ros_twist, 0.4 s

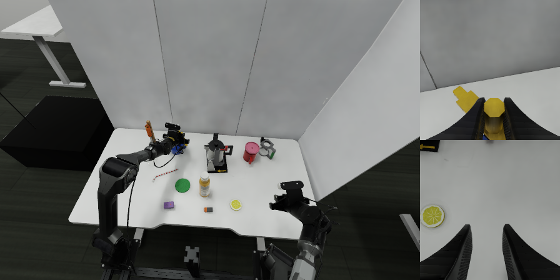R 208 -322 220, 63 14 -77, 23 -97 1, 26. L 552 142 147, 84 -22 -50, -23 -97 5, 15. Camera -116 -43 938, 63 3 -77, 8 -100 3

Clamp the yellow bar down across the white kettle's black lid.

right_twist: {linear: {x: 0.000, y: 0.000, z: 0.000}, angular: {x: 0.00, y: 0.00, z: 0.00}}
right_gripper: {position: 0.026}
left_twist: {linear: {x: -0.054, y: -0.184, z: 0.153}, angular: {x: -0.11, y: 0.08, z: -0.37}}
left_gripper: {position: 0.000}
